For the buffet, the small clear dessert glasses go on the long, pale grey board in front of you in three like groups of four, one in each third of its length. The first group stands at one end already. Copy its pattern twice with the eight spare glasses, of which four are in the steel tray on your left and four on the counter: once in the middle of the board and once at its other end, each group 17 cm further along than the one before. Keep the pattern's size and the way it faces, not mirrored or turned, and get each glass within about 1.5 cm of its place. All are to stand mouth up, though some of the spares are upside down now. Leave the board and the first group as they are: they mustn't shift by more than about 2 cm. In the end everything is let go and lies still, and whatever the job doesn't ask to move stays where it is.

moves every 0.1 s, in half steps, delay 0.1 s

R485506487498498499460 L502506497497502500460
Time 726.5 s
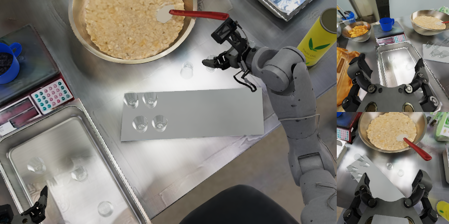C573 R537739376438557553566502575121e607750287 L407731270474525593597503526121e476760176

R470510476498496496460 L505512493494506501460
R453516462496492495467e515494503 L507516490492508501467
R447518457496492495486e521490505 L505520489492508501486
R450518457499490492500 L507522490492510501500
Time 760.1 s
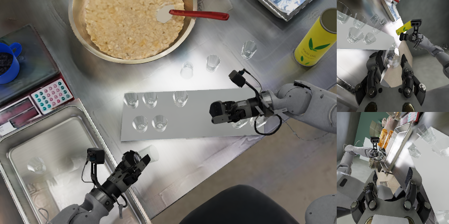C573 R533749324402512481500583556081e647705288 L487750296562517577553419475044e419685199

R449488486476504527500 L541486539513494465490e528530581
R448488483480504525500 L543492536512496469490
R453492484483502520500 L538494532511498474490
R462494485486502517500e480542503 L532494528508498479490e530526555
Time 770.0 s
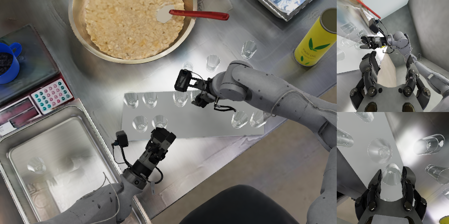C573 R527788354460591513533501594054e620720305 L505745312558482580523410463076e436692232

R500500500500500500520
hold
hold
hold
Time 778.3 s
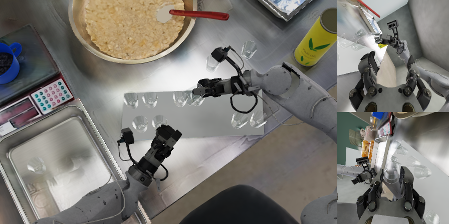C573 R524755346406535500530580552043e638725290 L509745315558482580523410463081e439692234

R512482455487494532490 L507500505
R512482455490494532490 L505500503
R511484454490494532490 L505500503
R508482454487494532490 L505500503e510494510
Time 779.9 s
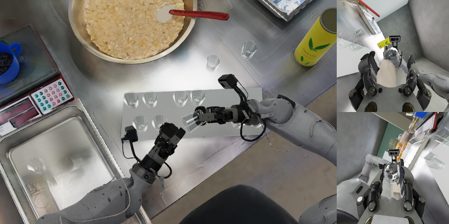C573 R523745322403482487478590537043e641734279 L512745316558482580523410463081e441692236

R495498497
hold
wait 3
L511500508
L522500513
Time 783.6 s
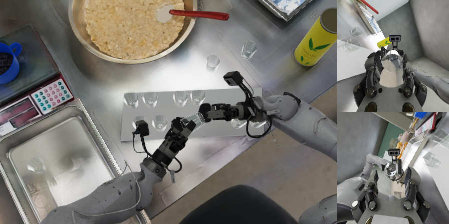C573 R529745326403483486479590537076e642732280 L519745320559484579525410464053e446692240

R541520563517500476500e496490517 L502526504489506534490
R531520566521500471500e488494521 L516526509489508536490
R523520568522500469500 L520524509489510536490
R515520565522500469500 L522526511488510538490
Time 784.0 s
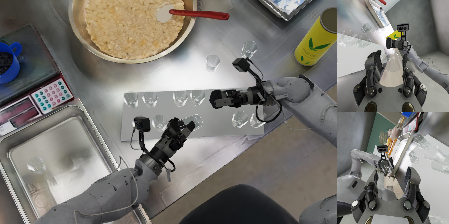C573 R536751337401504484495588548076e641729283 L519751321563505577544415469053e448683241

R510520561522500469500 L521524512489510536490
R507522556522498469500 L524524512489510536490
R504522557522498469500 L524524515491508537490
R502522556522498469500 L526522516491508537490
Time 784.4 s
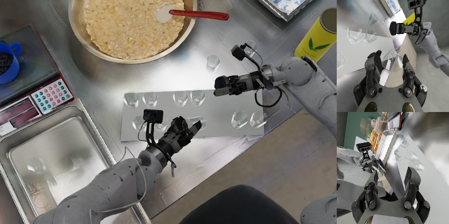C573 R539757349405529485515578561076e636728289 L523757323564529571563427473053e455673244

R501520554522498469500 L526522516489510536490
R501520554520498468500 L526522516490510535490
R499520553520498468500 L524520517492508536490
R499520553522498469500 L526522516489510536490e539490511
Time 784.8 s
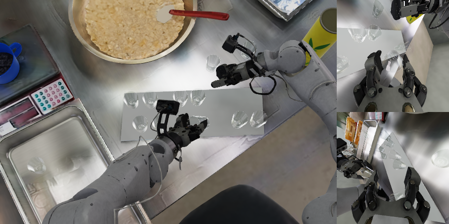C573 R540764360416553491531562572076e630726296 L528762326557551564579444474053e465667246

R500520552522498469500 L527522517489510536490e535500510
R500522552520498468500 L528520520491508533490
R500522552520498468500 L532524513490510535490
R497524552522498469500 L528524515489510536490
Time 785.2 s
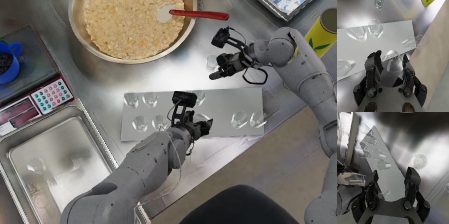C573 R541769371431573500543541581076e622725301 L532768328545570556590465473053e474666248

R499524550520498468500 L527524517492510536490e543528516
R498524548518498471500 L526524518491508533490e531538515
R497520539515498476500 L528522512491506523490
R498518530513498482500 L526518508493506520490
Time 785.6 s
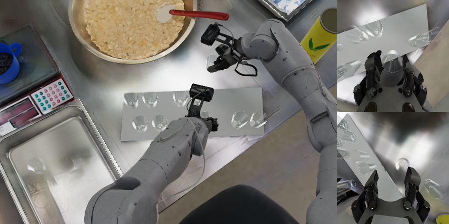C573 R542775381449585510549518585076e614723306 L536773331528583548594486469052e483670251

R497516522509498487500 L514520508496504517490
R498518516505498489500 L510518507498504513490e503540510
R498516513504500491500 L509518504497502508490e493540507
R499512512505500493500 L513514502497500505490
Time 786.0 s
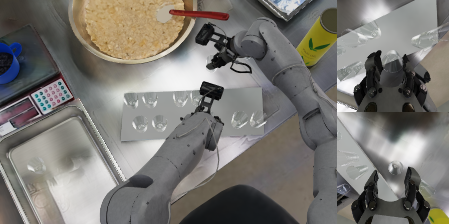C573 R542779386458589515549508587076e609722307 L539777332519588544594497466052e488676252

R499510509505500493500e497492505 L507512505498500506490
R501512508505500493500 L510512503497502505490
R503512510505500493500 L512512501497502505490
R504510508 L510510503
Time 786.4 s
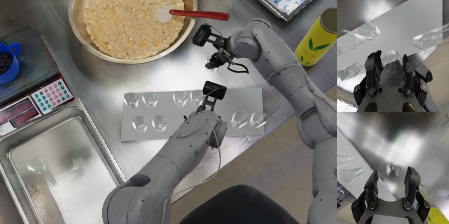C573 R542781388462590519549503587076e608721308 L539779333515589542594501466052e488682253

R500506503 L510508500
L504504498
hold
hold
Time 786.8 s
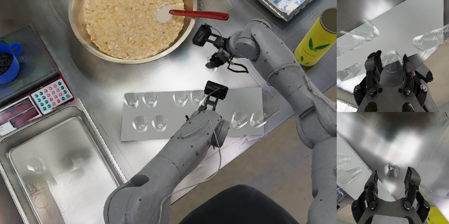C573 R542782389463591519549502587076e607721308 L540780333515590542594501465052e488684254

hold
hold
R498514499 L502510501
R498526499 L502520501
R501532496 L503522500
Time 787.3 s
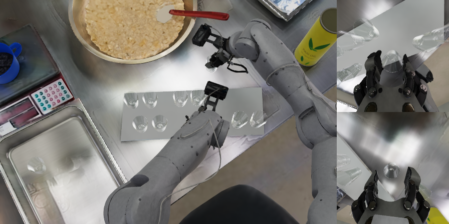C573 R542783389462590520549502587076e607721308 L540781333515590542594501465052e488685254

R502528497 L504518498
R501522498 L503514500
R501518498 L503512500
R500516497 L503512500
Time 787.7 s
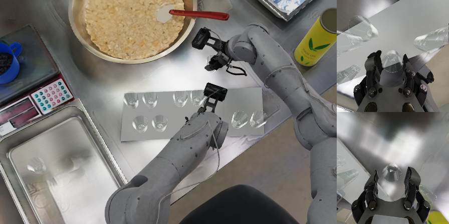C573 R542788389462591520549502587076e606723308 L540784334515590542594501465052e487689254

R501518498 L504512498
R501518498 L501512498
R502514497 L501508498
R501506496 L503504500
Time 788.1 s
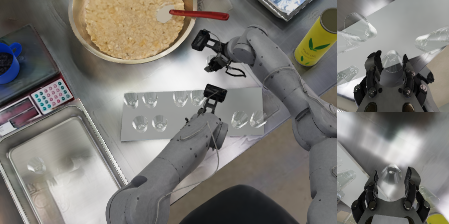C573 R542791389462591520549502587076e605723308 L540786333515590542594501466052e487691254

hold
hold
hold
hold
R502502501500500497460 L500500500499500502524
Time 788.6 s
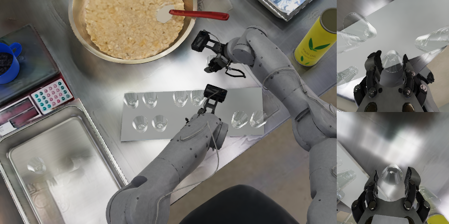C573 R542791388462591519549502587076e605724308 L540786333515590542594501465052e487691254

R500500500500500497460 L500500500499500502524
R497500500500500500460 L503500500500500500521
R499498502502500501460 L501500498500500500505
R499498502502500501460
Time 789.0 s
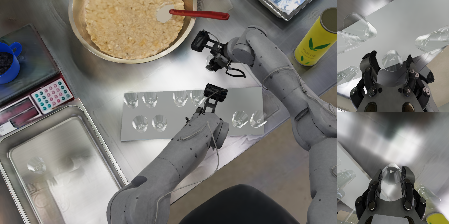C573 R542791388463591519549501587051e605724308 L540786334514590542594501466075e488692254

R500500500500500500460
hold
L500484500
L500468500
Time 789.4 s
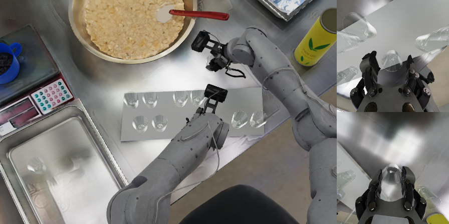C573 R542791388463591520549501587051e605724308 L541786333514590542594501465075e487691254

R500470500 L499450502
R500442500 L496442502
R497412505 L496436502
R498402506 L496434502
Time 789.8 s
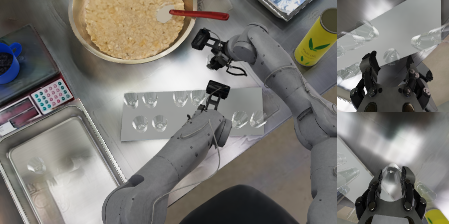C573 R542785388464592518549502587051e606722308 L541777333514590541594501465075e486685254

R498436506 L498460503
R498472506 L498484503
hold
hold
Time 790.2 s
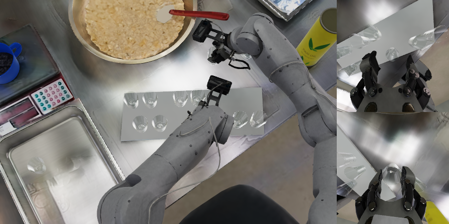C573 R542775388463591519549501587051e608719309 L541770333514590542594502465075e484680253

hold
R502498494 L479498495
R506500485 L461498489500498500500
R509504477 L442496488500494500500
R511504474 L436496484
R512502472 L431494483499496502500
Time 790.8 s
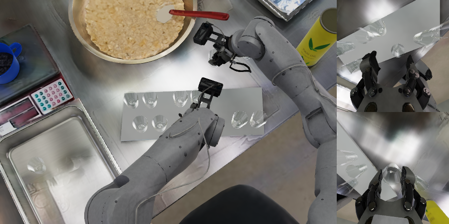C573 R543775385463591519549501587051e612720308 L533769331513590542594501467075e478678252

R514502470 L429494482500494503500
R514504470 L431494483500494503500e442490481
R512504472 L431494483e442492481
R512504472 L434494483498496499500
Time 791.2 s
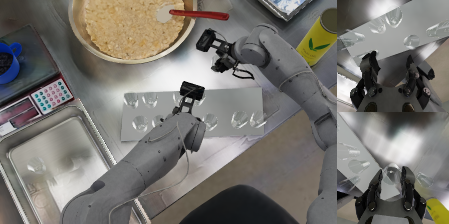C573 R545775379463591519549501587051e618720305 L519768328510590542595503470075e467674249

R512502472e534488490 L434496483500494500500
R512502472e534486490 L430496485
R516504474 L431496483499496502500
R511504474 L428494484499494502500
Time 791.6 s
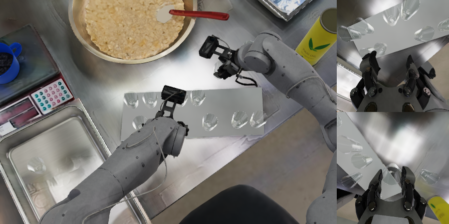C573 R547776374463591519549501587051e624719303 L506767324509590542596502473075e457671244

R511506471 L431494483500494503500
R511504471 L431494483
R512504472 L431494483499496502500
R512504472 L430494485499494502500
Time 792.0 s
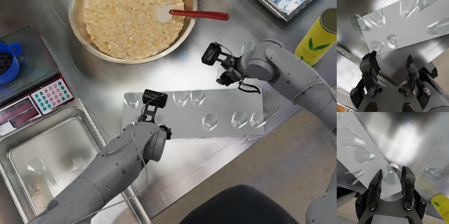C573 R549776368463591519549501587051e629718300 L493766321507591542597503476075e450668239

R512506472 L431494483
R511506474 L432496481500496503500
R511508474 L429496482500494503500
R510510475 L431494483499494502500
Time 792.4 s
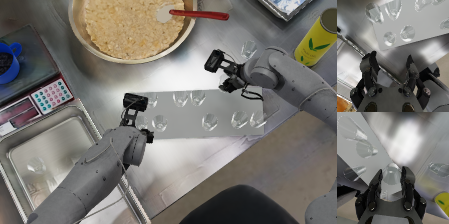C573 R551778363463591519549501587051e634717298 L479765317505591542598504479075e443666233

R511512474 L428494484
R509514477 L434494485500496500500e469500468
R508516481 L444496485499494502500
R506516485 L458498487
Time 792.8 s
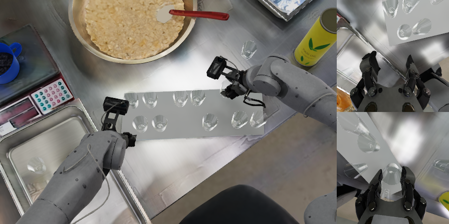C573 R553780358463591520549501587051e637715295 L466764314503591542598505483075e438665227

R505520489 L468500490
R503524492 L469498492502498501500
R505524493 L475498494
R503522495 L479498495
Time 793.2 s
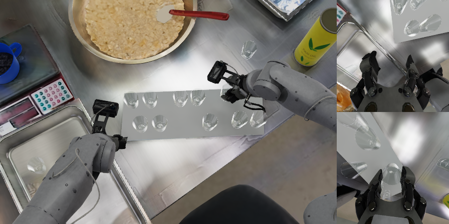C573 R553783356463591519549501587051e638715294 L460763312502591542599505484075e435665224

R502518497 L483500496
R502516497 L483500496499498502500
R502516497 L485500497
R502518497 L484498498
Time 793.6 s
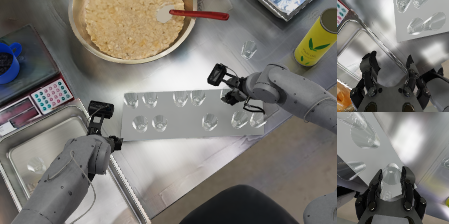C573 R554786355463591519549501587051e638716294 L457763312501591541599506485075e434665222

R501514498 L487498498
R500508500 L491500499
L496500499
hold
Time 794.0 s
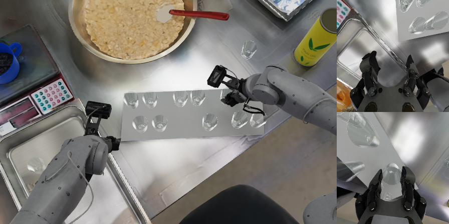C573 R554788355463591519549501587051e638716294 L455763311501591541599506485075e433664221

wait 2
R500500500500500500526 L483502496500498500500
R500500500500500500526 L469506492
R500470500500500500522 L454508489500496500500
R500440500500500500505 L446508489
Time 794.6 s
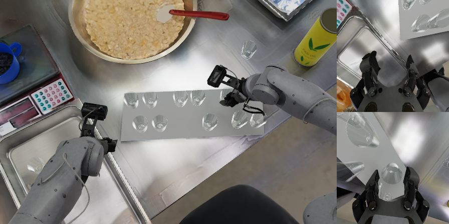C573 R554788355464591519549502587073e638716294 L452764310501591541599506486075e432665220

R498448506 L464506492
R508450520502506501500 L469506492499496502500
R516446529500512500500 L467506491
R513440536502512501500 L463508491500496500500
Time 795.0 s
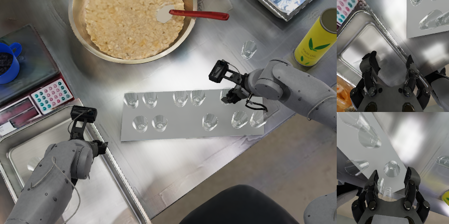C573 R555778356464591519551502586075e639714294 L444765308500591541599506487075e430665217

R518454544502516501500 L455508488502494501500
R525462555502522501500 L450510487
R529470562502526501500 L443510484499496502500
R529476567502526501500 L443510487499494502500
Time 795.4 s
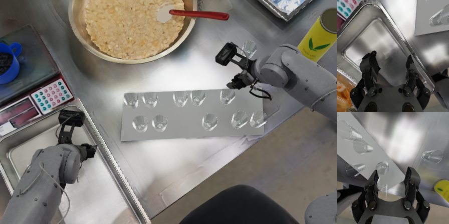C573 R559770366467591525562501578075e638713296 L435766306498591541599507489075e428666214

R530484568500526500500 L443512487
R529488567499526502500 L444512485499496502500
R529492567500526503500 L443510484499494502500
R529496567502528501500 L444510485e486518482
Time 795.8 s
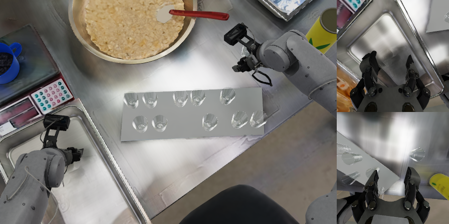C573 R566768379472591530575501566075e634714299 L425768303496591541599508492075e426668212

R529500567500528500500 L442512486500494500500e486520482
R527504566499526502500 L444512485500494500500
R528512564499526502500 L444510485499496502500
R528516564500526500500 L443512484499494502500
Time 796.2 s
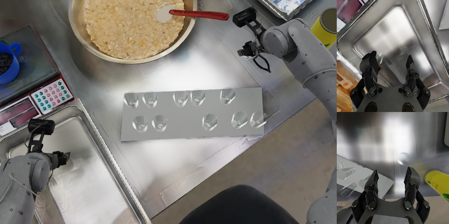C573 R572768393478591535587501550075e627715303 L414770300495591540600508495075e424671209

R513510536500514500500 L464508492
R506518526499510502500 L470508491
R510528527500512500500 L469508492
R513532526500512500500 L463510491500496500500
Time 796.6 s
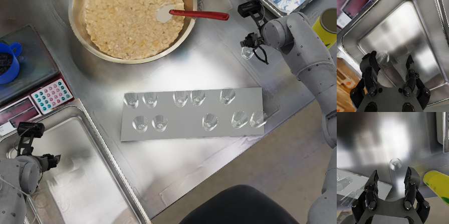C573 R576772401482591538592501540075e621716305 L406771298494592540600508496075e423672208

R504518515 L477508494
R501518506 L485510494
R500520503 L483514496
R502524501 L480514493
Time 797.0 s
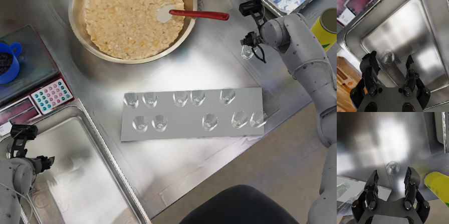C573 R577776404484591539593501536075e618717306 L402773297493591540600508498075e423674208

R500520500 L485512494
R500518500 L488510496500498503500
R500516500 L488510496
R503516500 L488510496
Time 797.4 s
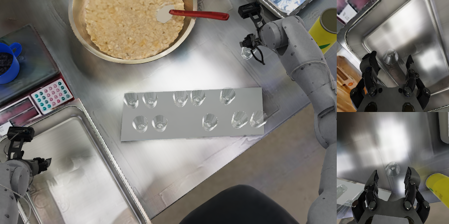C573 R577780405484591539593502536075e617718306 L399774296492591540600509499075e423675208

R500516500500502500500 L488510496
R500512500 L491508496
R500506500 L497504498
hold
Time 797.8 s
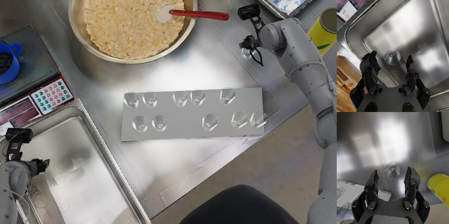C573 R577782405484591539594502535075e617719306 L397776296492591540600509499075e422676208

hold
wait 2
R500514500 L498516499
R501526498 L498526496
R501532496 L501530496
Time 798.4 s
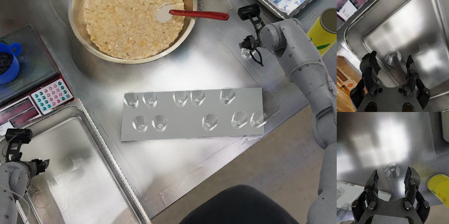C573 R578783405484591539594502535075e616719306 L397777295492591540600509499075e422677208

R501526496 L502524497
R500520497 L503518500
R501518498 L501516498
R501518498 L502514501
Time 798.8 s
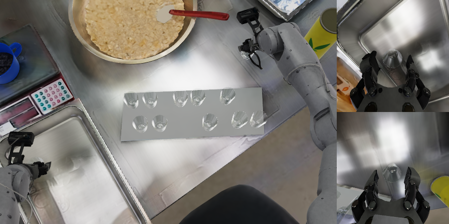C573 R578788405484591539594502535075e616721306 L397782295492591540600509499075e422679209

R501516498 L501516498
R500516497 L503516500e507498515
R500512497 L501510498e508494516
R501506498 L502502501
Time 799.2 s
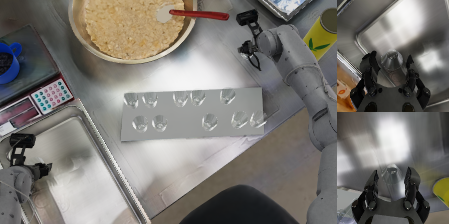C573 R578791405484591539594502535075e615722306 L397785294492591540600509499075e423680210

L499498504
L502498504
L502498504
L503500502
